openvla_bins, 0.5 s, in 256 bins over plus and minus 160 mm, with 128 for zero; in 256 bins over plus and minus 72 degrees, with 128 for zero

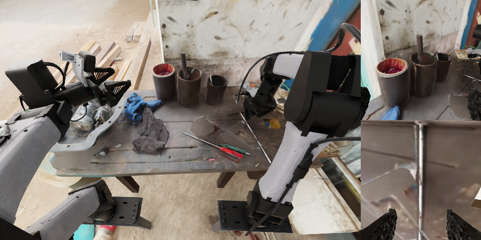R 312 -16 654, 1 63 77, 98 -16 11, 50. L -186 -127 455, 70 -51 51, 72 52 -46, 94. Camera 575, -2 -62 -78

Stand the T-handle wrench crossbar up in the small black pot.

130 138 157 132 129 128 135 128 128 128 128 128 128 255
